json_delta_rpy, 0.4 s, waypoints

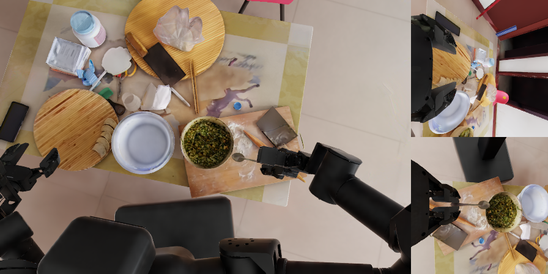R 246 -386 169, 11 31 -95, 95 -31 1, 11. L 371 338 273, 79 -21 -58, -26 -96 -1, 82. Camera 193 -167 1152, 17 -2 -99, -10 -100 0

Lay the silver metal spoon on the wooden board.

{"right": {"position": {"x": -32.9, "y": -14.4, "z": -37.5}, "rotation": {"roll": 2.9, "pitch": -0.2, "yaw": -6.9}, "grip": 0.00}}
